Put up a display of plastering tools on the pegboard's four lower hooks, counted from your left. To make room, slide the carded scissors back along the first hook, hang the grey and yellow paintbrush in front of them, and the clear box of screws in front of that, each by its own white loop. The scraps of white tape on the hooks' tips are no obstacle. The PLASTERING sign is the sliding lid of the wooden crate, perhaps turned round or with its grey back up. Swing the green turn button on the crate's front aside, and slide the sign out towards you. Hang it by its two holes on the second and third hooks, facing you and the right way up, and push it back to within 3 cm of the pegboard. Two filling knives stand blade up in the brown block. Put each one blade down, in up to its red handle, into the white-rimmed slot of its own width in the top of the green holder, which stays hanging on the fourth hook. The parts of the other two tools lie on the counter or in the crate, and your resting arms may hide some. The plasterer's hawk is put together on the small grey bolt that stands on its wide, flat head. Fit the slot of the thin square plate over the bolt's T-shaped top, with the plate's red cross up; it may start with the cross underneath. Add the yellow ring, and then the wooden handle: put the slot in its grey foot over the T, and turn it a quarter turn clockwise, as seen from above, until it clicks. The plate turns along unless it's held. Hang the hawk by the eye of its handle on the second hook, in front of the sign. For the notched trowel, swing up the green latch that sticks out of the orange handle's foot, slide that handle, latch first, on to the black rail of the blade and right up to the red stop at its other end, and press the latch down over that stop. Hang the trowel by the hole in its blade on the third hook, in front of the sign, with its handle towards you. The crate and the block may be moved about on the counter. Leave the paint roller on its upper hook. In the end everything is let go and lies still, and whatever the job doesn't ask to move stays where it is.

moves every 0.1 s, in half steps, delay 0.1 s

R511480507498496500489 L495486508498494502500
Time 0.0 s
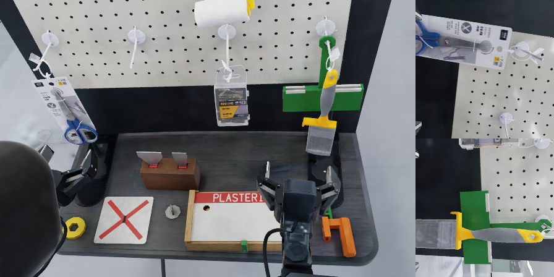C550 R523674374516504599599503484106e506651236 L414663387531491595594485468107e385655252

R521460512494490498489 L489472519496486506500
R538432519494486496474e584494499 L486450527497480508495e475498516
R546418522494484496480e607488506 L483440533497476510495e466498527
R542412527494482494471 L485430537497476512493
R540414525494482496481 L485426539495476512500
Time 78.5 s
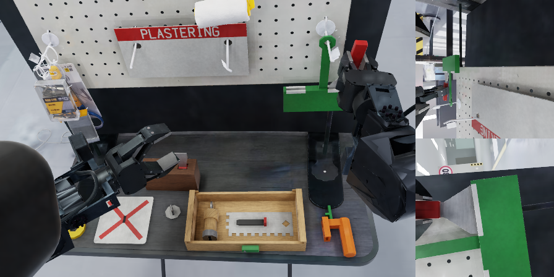C550 R550638401507518598401488509021e567574290 L466658377584500554500400500079e366645284

hold
hold
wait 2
R496506500498500494490 L500508502503500510500
R492512503495500486490 L498514504505498518500
R488516503495500484490 L497516508508496525500
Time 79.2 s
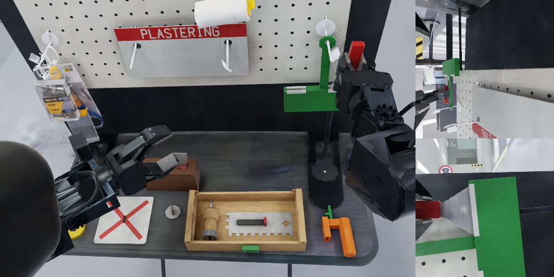C550 R550639401508520598401494510021e565573291 L466660378584504554505400499079e365645284

R490514505497500486490 L497518508508496531500
R494522502497500492490 L497518508511496535495
R498532500 L495520508513496537495
R502540498496500500490 L495520508511496537494
R502538500 L497520508511496537500
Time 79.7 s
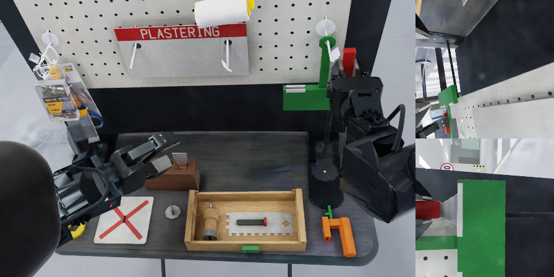C550 R548644402510522597400502510021e562574295 L465667379577524559535407492075e364644285

R500522500 L497520510513496537500
R498510498 L497520508511496535500
L497520510511496535495
L499518510511496537495
L501518510511496537494
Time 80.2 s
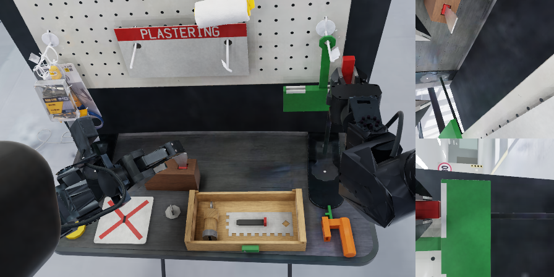C550 R548648402510523597400502510021e562577296 L462674382562543565565425487071e365642288

L501518510513498537500
L501520508511498537500
L499522510511496537500e527502514
L501520510511496537495e531504514
L501522508509496535495
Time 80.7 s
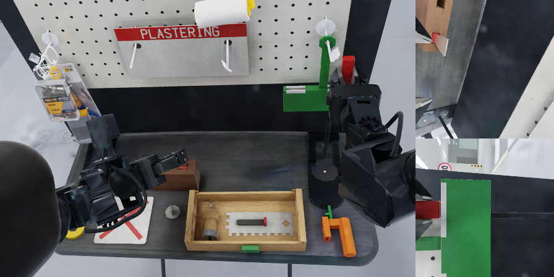C550 R548648402510523597400502510021e562577296 L461681384542555572587454484066e369642293

L501522508511496535495
L501518510511496533500
L504512506506498522500
L504508506505500518500
L498510506506498520500
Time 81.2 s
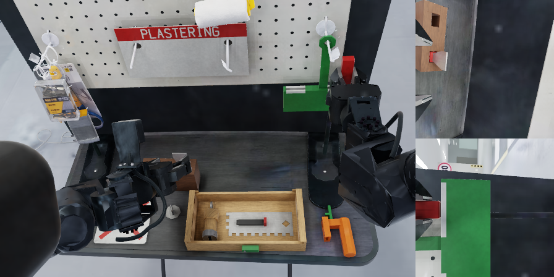C550 R548648402510523597400502510021e562577296 L460686385525558577597479485061e375642296

L500512506506498522500
L502506506505500514500
L502506506505500514500
L498510506505498518500
L502506504503498512500
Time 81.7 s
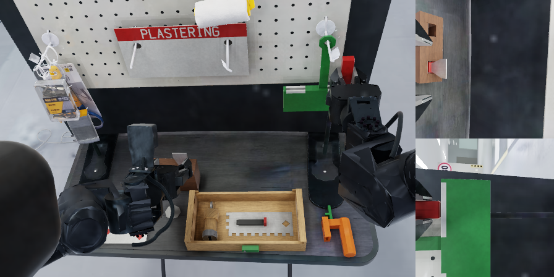C550 R548648402510523597400502510021e562577296 L459689386513558581599496487061e379641298

L504500502
L502498504
hold
hold
hold
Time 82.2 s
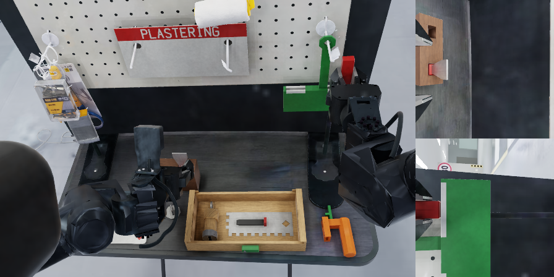C550 R548648402510523597400502510021e562577296 L459690387510557581599500487061e381641299

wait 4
R500500500498500500516
R500500500498500500516
R500498502500500500513
hold
R501494484 L501512518
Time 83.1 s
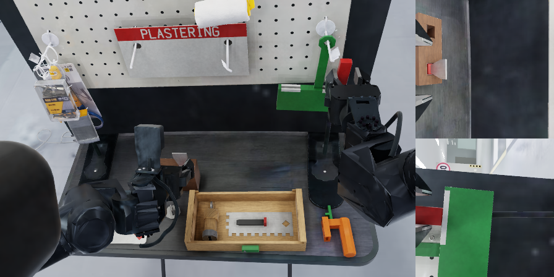C550 R548648402510523597400501510035e562576296 L459689387510557581599500487061e382641299

R499490466 L505526538500498500500
R500494474 L502518530
R500492474 L504512526
R497488468 L504514528
R501490466 L502516528
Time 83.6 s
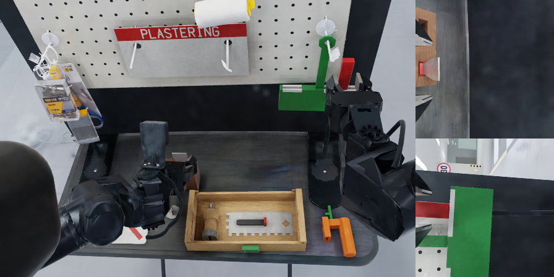C550 R547647395510523597400501510035e564575293 L460694393510558581599500488061e386640301

R502492478 L504510520
R501494484e516504477 L503508516e511488517
R501494486e516506477 L501508516e509486517
R501496488 L501506516
R499498488 L501504516
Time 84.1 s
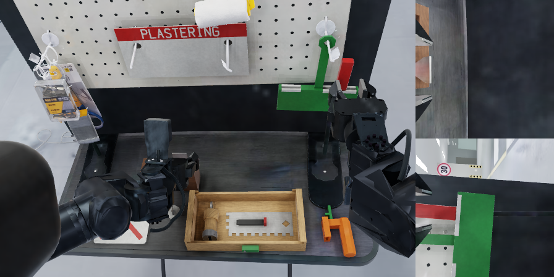C550 R547645390510523597400501510035e568574288 L460697398510557581599500488061e390638304

R499496488 L503508512
R503496486 L501508512
R501496490 L501506510
R502496496e509506487 L502500506500498500460
Re507506489 L502498502500498500460
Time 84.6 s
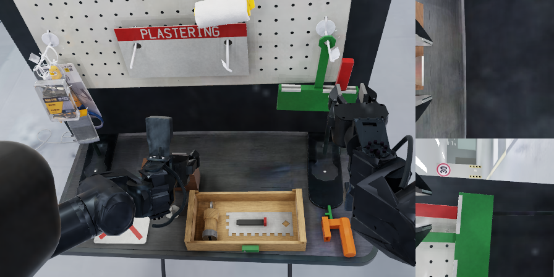C550 R546645387510523597400501510035e569573286 L460699400510558581599500488056e393637305

L502498500500500500471
L498500502500500500488
L498500502500500500488
L498500500500500500488
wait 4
R487506493501500510500 L500474500
R475510488501500518500 L500450500
R463516485502500524500 L500426506
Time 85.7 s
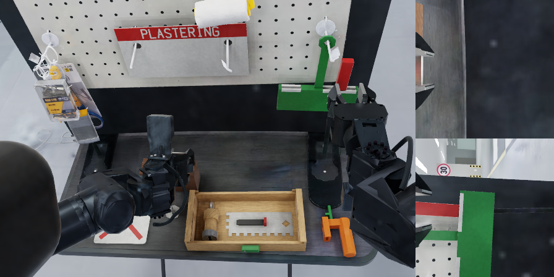C550 R545645387509523597401497510035e570575285 L461697400509558581599501488034e392637305

R459516483502500528500 L498422506
R463516485502500524500 L498434506
R461516483502500526500 L498434504
R452518482503500532500 L498428502
R459516483502500526500 L500438506
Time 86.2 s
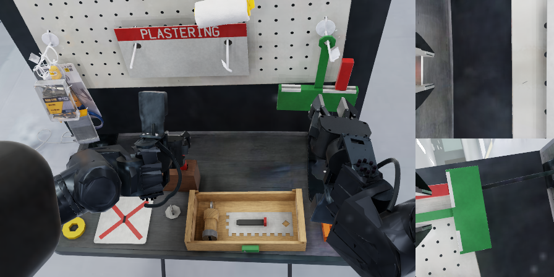C550 R536648383504522598404474510035e569581286 L461680400509558581599501488034e386634308

R454518482502498528500 L500464500501498486490
R448520480503500536500 L501484490498498476490
R438526475501500540505 L499496482495500468490
R436526473503498540505 L500500478495500464490e464516473
R438524473503498540500e489564491 L498502478495498462490
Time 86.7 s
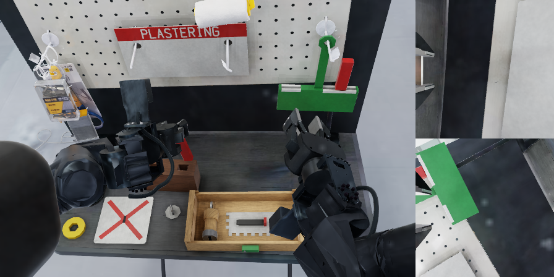C550 R524652378498519598416447508038e567591287 L462672398520556580598482488034e381635306

R438526473501500542500e489568485 L498502476495498462490
R442524474501502542500 L498502474495498462490
R440524473503502542500 L498502474493498462490
R438524473503500542500 L500502474493498462490
R438526473501500542500 L500500476495498462490
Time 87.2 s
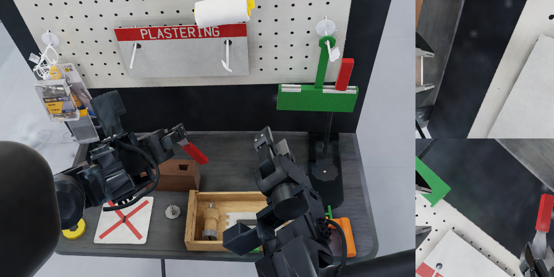C550 R508656372491513599440420505039e563606285 L463671393538549579586450490034e374640298

R440524473503500540500e477574462 L500502474495500462490
R440522473503500540500e474576456 L498504476493500460490
R446528472501502542505 L498502476493498460490
R446526474501502542505 L498502476493498462490
R444522474501502540500 L500502474493498462490
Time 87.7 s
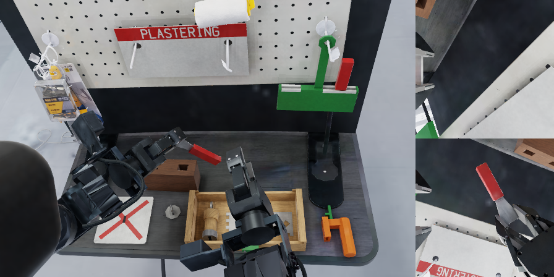C550 R493661366487506599472404502042e557622277 L464669387553535577563423492034e371645288

R452520478501502534500 L498500478495498464490
R471514486502502522500 L499502484496498478490
R477512490501502518500 L501502484496498476490
R477512490501500518500 L503494484495498468490
R481510491499500514500 L499502486494498478490
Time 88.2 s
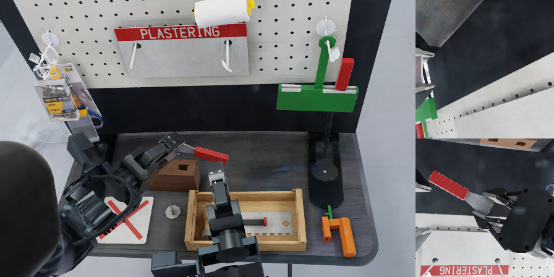C550 R483665362487500599496400500044e550632271 L465667383561522576540409495034e371648281

R496506496 L499502486496498476490e512512469
L501494484497500468490e513514467
L501506484494500476490
L499506488494498480490
L501498488496498476490
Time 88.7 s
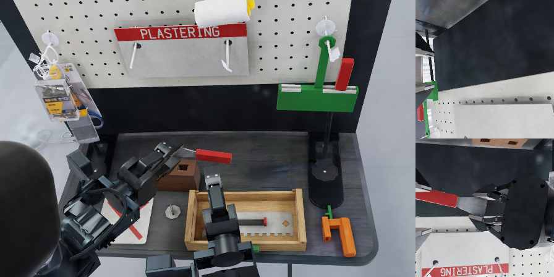C550 R482666361487500599500400500044e549633269 L465667380564512576521402497034e372650275

L501502486496498478490
L499502488496500480490
L499500488496500480490
L498502494497498488490
L500504496
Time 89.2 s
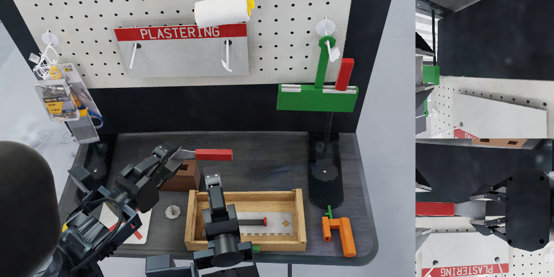C550 R482666361487500599500400500044e549633269 L466665377565500576501400499034e374651271

hold
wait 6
R498502522
R497504540
R501498536502500502500
R501496532
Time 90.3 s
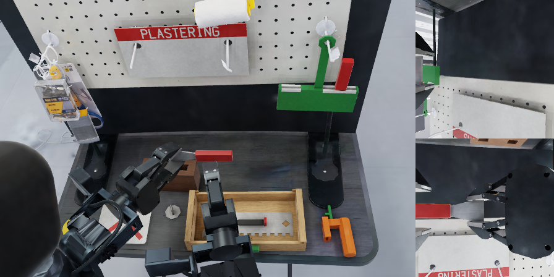C550 R481667364487501599501400501044e548634271 L466666376565500576500400500034e374652270

R498500530
R498498530
R500498520
R499498518
R499498518
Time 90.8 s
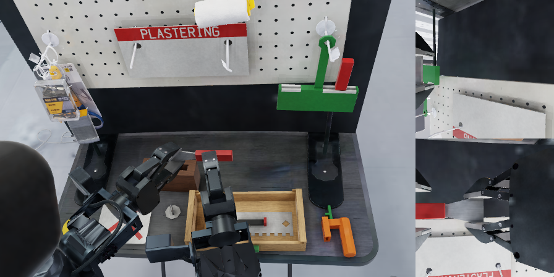C550 R481666370487500599502400500044e546634273 L466666376565500576500400500034e374652270

R500496520
R499498518
R499498518
R501498516
R501498510500500500464
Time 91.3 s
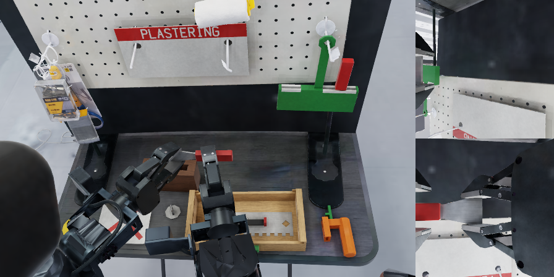C550 R480667374487500599502400500044e545634275 L466666376565500576500400500034e374652270

R500498504500500500464
R500498502500500500475
R502500502500500500488
R502500502500500500488
R500500502500500500488
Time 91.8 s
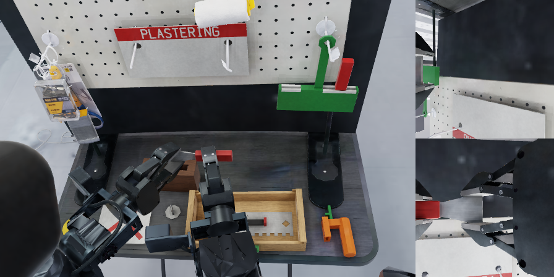C550 R480666375487500599502400500020e545634276 L465666376565500576500400500034e374652270

hold
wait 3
L502500500500500500521
L502500500500500500521
L500502500500500500517
L498504500500500502505
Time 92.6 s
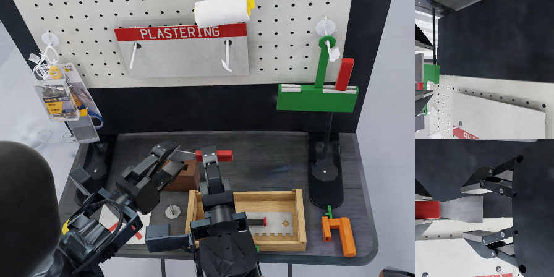C550 R480667375487500599502400500021e545633276 L466665376565499576500400499051e374652270

R516486501498496496490 L482506481498502502500
R530476500493490492490 L469504464
R548460498493486491490 L474502474498512502500
R554454496491482489490 L489494491498524502500
R560450495491482487490 L502478520500528504500
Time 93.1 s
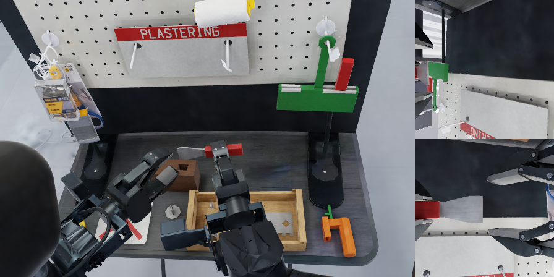C550 R487662375479507598497400506021e555625275 L463664371570499571499400500053e369650269

R560448497493482487490 L511472539502528504500
R552456498493486489490 L515474541502524504500
R546464498493488491490 L513478537502520504500
R522478498509488459490 L508490521502512502500
R512488501526486426490 L499498514
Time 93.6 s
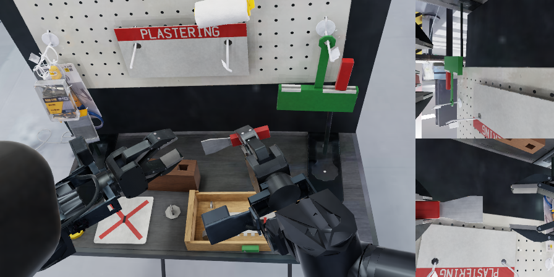C550 R499652374468516593481402510021e569608270 L467658377584499554499400500053e366645282

R498506496529484415490 L498506504
R504508498529486413490 L498506502
R504506500529486413490e501494508 L498506500
R504506502529486413490e502490504 L498508500
R508506503529488413490 L498506500
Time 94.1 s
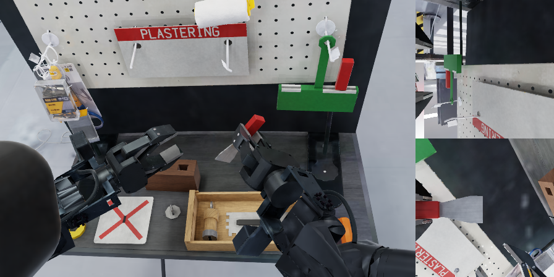C550 R498651374466515593419444480021e570604273 L467657378584499554499400499053e366645284

R506504504529486413490 L498506500
R519484515518500444490 L498506500
R532468526506514475490 L498506500
R532452530505520486490 L498506500
R537446535505524484490 L500504500
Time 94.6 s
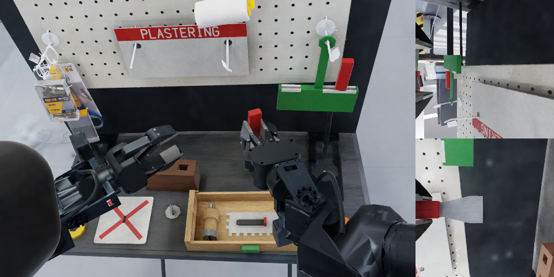C550 R503649377476518595403495476021e571599275 L467658378584499554499400499053e366645284

R526456528503518488490
R526454528503516488490
R537452531503522484490
R533450532505520486490
R529452534505518488490e495496512
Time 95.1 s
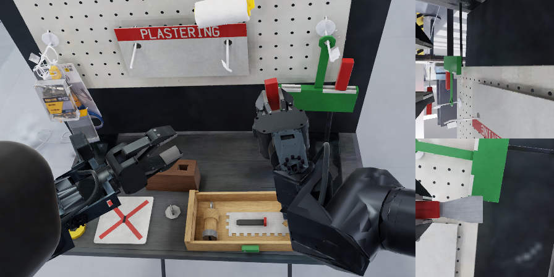C550 R513639384497518598400509495021e571595277 L467658378584500554500400499053e366645284

R533454540503522486490e491498519
R522468528501516492490
R513480533502508494490
R513490539502506494490
R513488541502506496490
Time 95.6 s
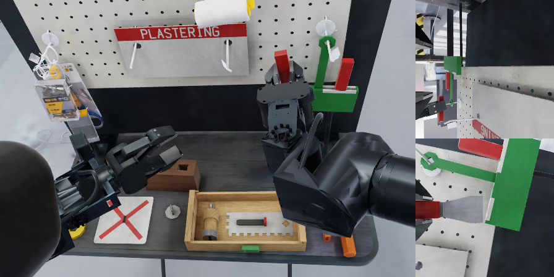C550 R518631393511516598402518508021e570594281 L467658378584500554500400500053e366645284

R510494527502504498490
R506496522
R502502522
R502500520
R503500518
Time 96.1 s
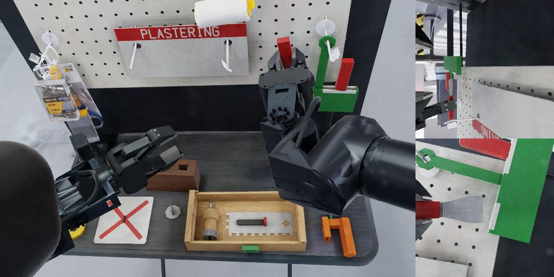C550 R520631399514515598403520511021e567594285 L467658378584500554500400500053e366645284

R501500516
R501500516
R501500516
R501500512500502500490
R500500506
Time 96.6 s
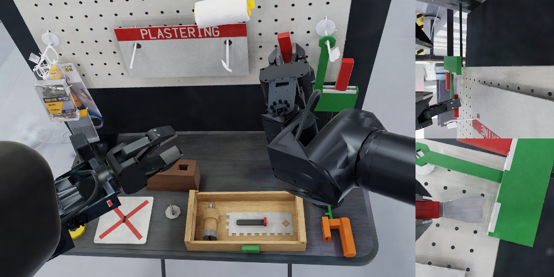C550 R521631403514515598403520511021e566595287 L467658378584500554500400500053e366645284

hold
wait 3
R500500498
R500502494502500500490
R498508494
R498520496
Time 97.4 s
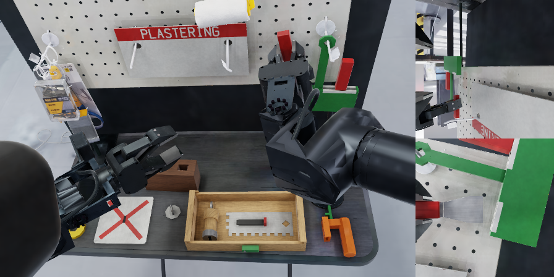C550 R521631403515514598403519512021e565595288 L467658378584500554500400500053e366645284

R498526498500500502490
R498524498
R496520498496498504490
R494516498494498506490
R500512500497498510490
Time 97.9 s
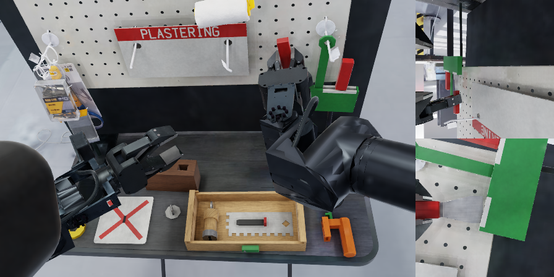C550 R520635403514515598402517512021e565597288 L467658378584500554500400500053e366645284

R504512502497498514490
R512516499497500516490
R514514499497500516490
R510514499497500510490
R506508500
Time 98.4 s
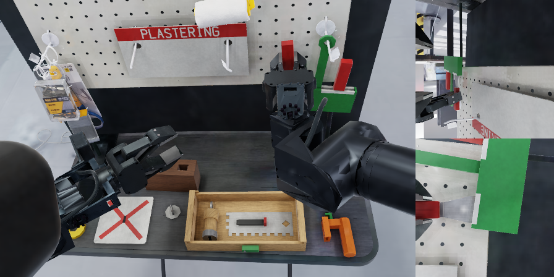C550 R521637404511519598401505510021e565598286 L467658378584500554500400500053e366645284

R502504498
hold
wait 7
R504506502501502508490 L496510500499500510495
R510510501501502514490 L492518501499500518495
R512514501501502514490 L486524503502502526487
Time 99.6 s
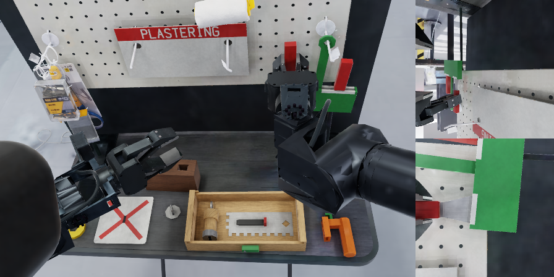C550 R522638404510519598401500511021e565599286 L466660377584504554505400500051e365644285

R512514499501504512490 L484532503501502534490
R508522501500502506490 L480534506501502538483
R500532502498500502490 L482532503503502538488
R498536500 L480534506503502538482
R496538500496500500490 L482534503501504538488
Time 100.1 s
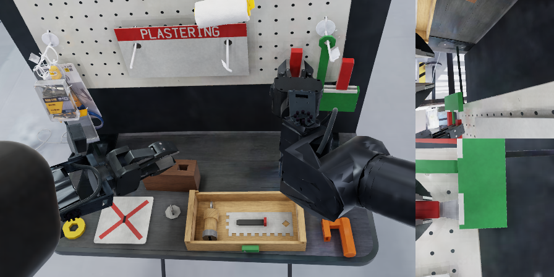C550 R524643404511520597401493512021e564602285 L462670378580530552536407500030e362641287

R498524500 L482534505501504540483
R498510500 L482534505503504540488
L478536506503504538482
L472540506503502538487
L463544511501502538495
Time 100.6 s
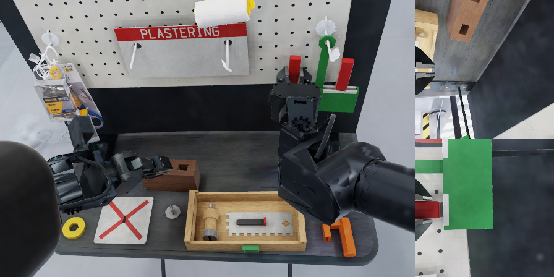C550 R524646404511521597401493512021e563603286 L457680379565556551566425498003e361638293

L459546509501504538500
L449546516501502538500
L447548514501502538500
L463530511502502524500
L465530511502502524500
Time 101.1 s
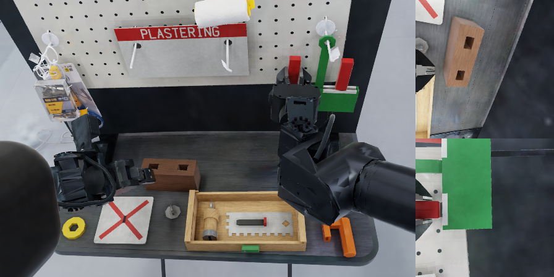C550 R524647404510521597401493512021e563603286 L446692381545574550587451496000e361635297

L453542512501502532500e511498511
L463534509500502524500
L467532511500502522500
L457538511500502528500
L465532509500502522500
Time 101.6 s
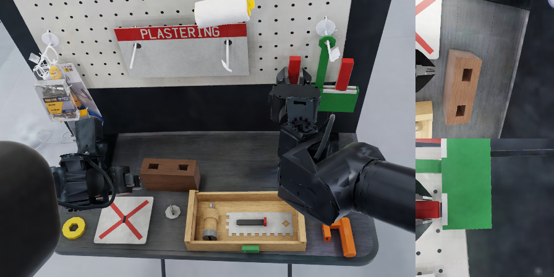C550 R524647404510521597401493512021e563603286 L437701383529582550595470494000e363634300

L473526508502502520500
L473526508502502520500
L476524506499502516500
L480518506499500514500
L488512503501500510500
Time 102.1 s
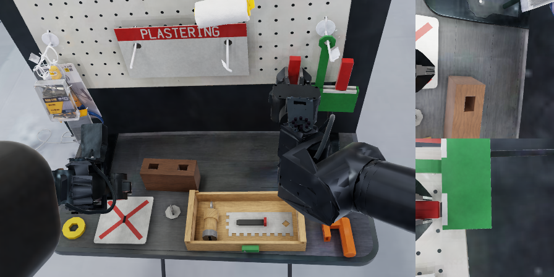C550 R524647404510521597401493512021e563603286 L428709386513586550599490493000e365633302

L492510503500502506500
L490510503500500506500
L488510503501500508500
L492510501499500508500
L490510503498500506500
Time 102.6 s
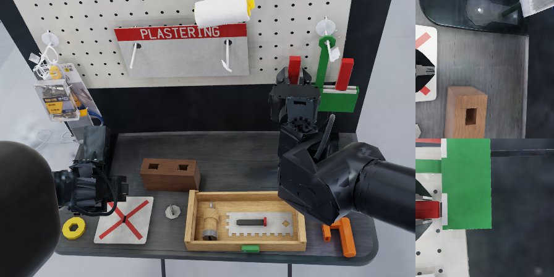C550 R524647404510521597401493512021e563603286 L425712386507586550600497493000e367633303

L490508503500502506500
L494506500
hold
hold
hold
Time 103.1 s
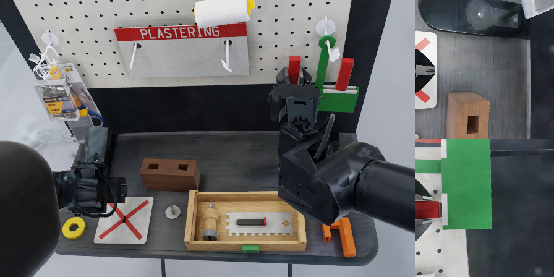C550 R524647404510521597401493512021e563603286 L423713387504586550600500492000e368633304

R500500500500500500516
R500500500500500500516
R500500500500500500513 L501516516
L505532532
R499496482 L505538538
